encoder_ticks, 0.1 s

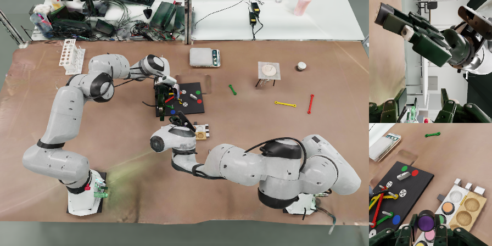R joints 120 48 -52 -102 -7 125 137, 285 34 122, 62 -31 -72, -70 -63 -34, 29. L joints -14 64 -24 -71 -28 57 49, 304 149 169, -100 -2 0, 0 0 100, 55. Camera -300 28 1286, 45 0 -89, 0 -100 0
3416,2594,1454,882,1968,3473,3605,29,1885,2772,1776,1237,1730,2700,2608,55

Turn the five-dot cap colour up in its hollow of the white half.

3369,2512,1479,811,2065,3523,3608,0,1885,2772,1776,1237,1730,2700,2608,56
